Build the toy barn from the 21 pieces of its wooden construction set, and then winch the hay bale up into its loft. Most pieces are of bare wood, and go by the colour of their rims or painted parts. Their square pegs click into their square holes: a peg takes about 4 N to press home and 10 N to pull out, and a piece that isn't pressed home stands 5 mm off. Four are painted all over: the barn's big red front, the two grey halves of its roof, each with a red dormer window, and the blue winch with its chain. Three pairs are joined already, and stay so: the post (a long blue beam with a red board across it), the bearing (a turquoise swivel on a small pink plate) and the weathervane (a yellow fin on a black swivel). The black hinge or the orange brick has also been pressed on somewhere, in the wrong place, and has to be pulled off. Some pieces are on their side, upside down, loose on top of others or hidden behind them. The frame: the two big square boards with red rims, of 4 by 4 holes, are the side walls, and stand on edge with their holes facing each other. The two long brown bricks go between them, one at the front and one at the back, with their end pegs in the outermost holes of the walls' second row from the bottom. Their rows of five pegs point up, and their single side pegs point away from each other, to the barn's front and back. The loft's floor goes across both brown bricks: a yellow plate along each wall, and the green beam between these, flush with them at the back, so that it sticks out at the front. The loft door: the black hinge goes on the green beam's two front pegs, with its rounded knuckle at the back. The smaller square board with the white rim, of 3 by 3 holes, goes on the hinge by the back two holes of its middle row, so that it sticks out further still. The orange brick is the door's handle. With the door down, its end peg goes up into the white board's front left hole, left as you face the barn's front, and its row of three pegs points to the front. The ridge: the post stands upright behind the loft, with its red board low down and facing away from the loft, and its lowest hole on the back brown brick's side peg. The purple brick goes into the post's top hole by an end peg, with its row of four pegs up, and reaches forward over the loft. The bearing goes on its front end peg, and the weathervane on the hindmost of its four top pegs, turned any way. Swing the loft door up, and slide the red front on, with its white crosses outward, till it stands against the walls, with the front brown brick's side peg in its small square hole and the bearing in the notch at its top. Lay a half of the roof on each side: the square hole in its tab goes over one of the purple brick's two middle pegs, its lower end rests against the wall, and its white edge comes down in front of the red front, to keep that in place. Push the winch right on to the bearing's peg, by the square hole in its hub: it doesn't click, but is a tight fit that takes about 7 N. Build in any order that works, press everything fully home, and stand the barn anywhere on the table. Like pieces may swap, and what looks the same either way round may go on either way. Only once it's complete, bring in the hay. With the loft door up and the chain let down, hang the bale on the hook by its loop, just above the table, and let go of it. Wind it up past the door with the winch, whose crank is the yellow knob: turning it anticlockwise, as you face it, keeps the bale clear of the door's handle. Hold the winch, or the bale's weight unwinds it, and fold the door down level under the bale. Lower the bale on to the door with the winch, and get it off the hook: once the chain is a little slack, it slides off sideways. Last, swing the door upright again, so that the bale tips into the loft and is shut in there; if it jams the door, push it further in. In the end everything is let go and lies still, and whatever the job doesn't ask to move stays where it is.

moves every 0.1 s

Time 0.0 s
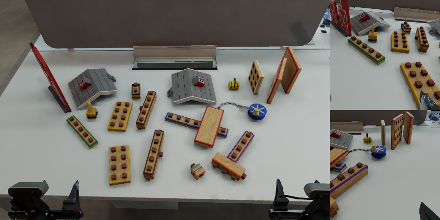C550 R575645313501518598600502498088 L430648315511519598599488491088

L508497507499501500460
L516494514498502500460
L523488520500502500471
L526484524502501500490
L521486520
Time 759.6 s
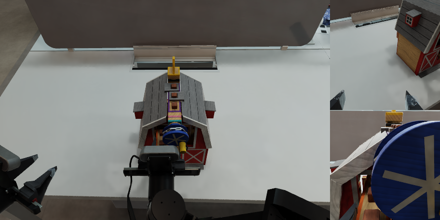C550 R494628334499493600600500501031 L429624316549528582586498449059

R501498501
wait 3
R500499500500500500529
R500499500500500500529
R497500490500499500517
R495500482
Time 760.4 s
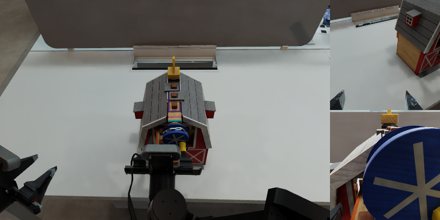C550 R494627334501493600600501499059 L429624316549528582586498449059

R497500478
R499500480
R500500481
R500500481
R502498480
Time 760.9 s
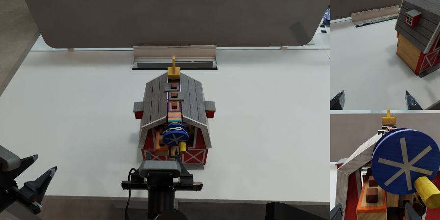C550 R494626324501493600600502499059 L429624316549528582586498449059

R504496480
R506491483500499498500
R508489486
R510487490
R511487494501499497500
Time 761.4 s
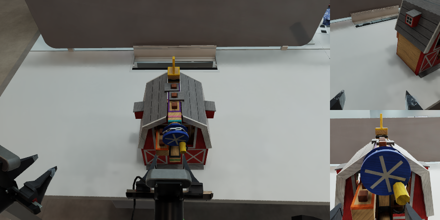C550 R499620318501492600600502499059 L429624316549528582586498449059

R512487497501499496500
R513486498500498496500
R521479498500498495500
R528475498501497494500
R530479497501497494500
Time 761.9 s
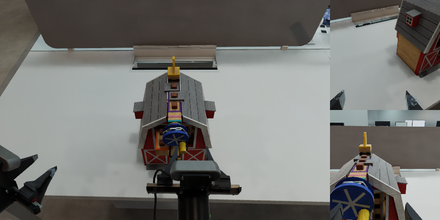C550 R511609317502491600600500498059 L429624316549528582586498449059

R528484496501497493500
R526488496500497492500
R514494497500497494500
R515498499500496492500
R523499501501496490500
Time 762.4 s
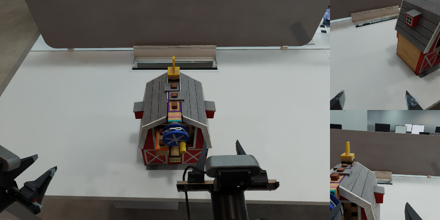C550 R525602315500489599600494499059 L429624316549528582586498449059

R530496501501496490500
R515500501500496492500
R508506512499495486500
R510510524498494480500
R507509519498494484500
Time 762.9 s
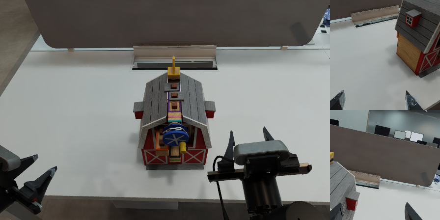C550 R537601321497488599597478501059 L429624316549528582586498449059

R505514519495493485500
R511517523493493483500
R509516520493493485500
R510518515491492488500
R516522515489492489500
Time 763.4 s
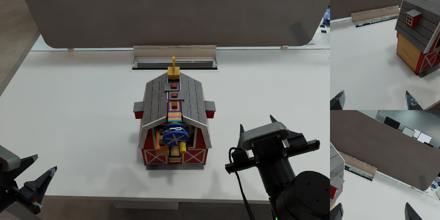C550 R546606330489500599590458510059 L429624316549528582586498449059

R516523513489493490500
R516525507487491492500
R521526502486491494500
R522526500485492496500
R520527494484491499500
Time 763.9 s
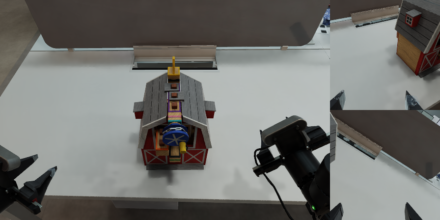C550 R559616333482520596585453525059 L429624316549528582586498449059

R521527489484491503500
R518524487485492504500
R515521481485492508500
R515518475486492511500
R509515478489493510500
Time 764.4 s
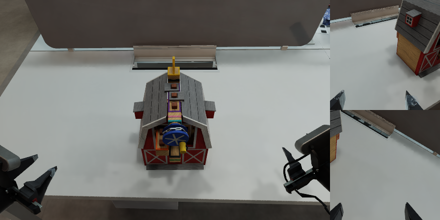C550 R571624326473536590586468539059 L429624316549528582586498449059

R503510478491493512500
R502504478493494514500
R501502479494495514500
R497503485495495511500
R496501487496496510500
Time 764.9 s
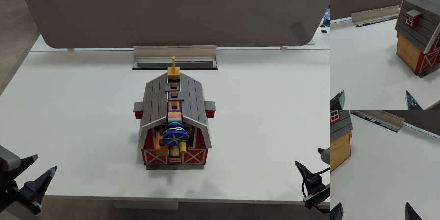C550 R575625318464537586589486543059 L429624316549528582586498449059

R496499488498497509500
R496498489498497509500
R495499490498497509500
R495499490498497509500
R495498491499497508500
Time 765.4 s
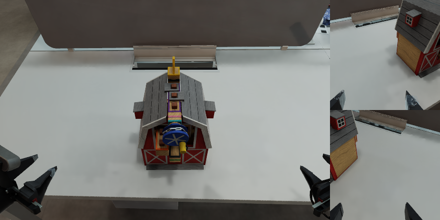C550 R576624314461534586590494543059 L429624316549528582586498449059

R495498491499497508500
R495498493499497507500
R494500496498497505500
R494501497499497504500
R495501498499497503500
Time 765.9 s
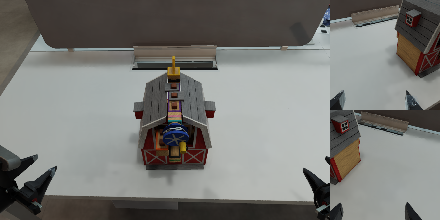C550 R576623312459532586590497544059 L429624316549528582586498449059

R495501498499497504500
R495501498499497504500
R496501499499498502500
R498501499
hold
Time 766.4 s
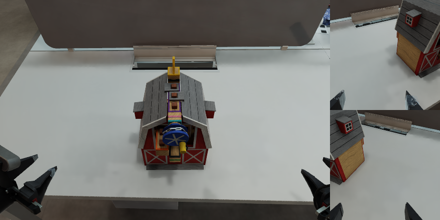C550 R575623312457532584589500546059 L429624316549528582586498449059

hold
hold
hold
hold
hold
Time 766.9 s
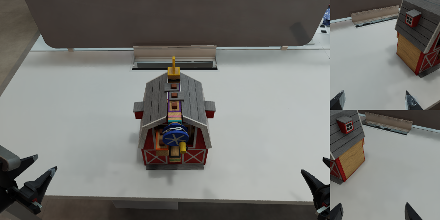C550 R575623312456532584589500546059 L429624316549528582586498449059

hold
hold
hold
hold
hold
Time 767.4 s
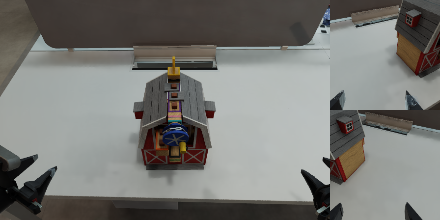C550 R575623312456532584589500546059 L429624316549528582586498449059

hold
hold
hold
hold
hold
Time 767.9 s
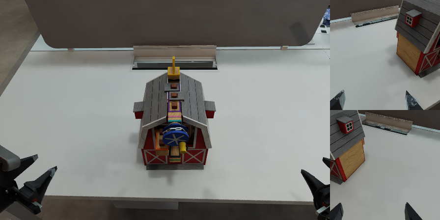C550 R575623312456532584589500546059 L429624316549528582586498449059

done
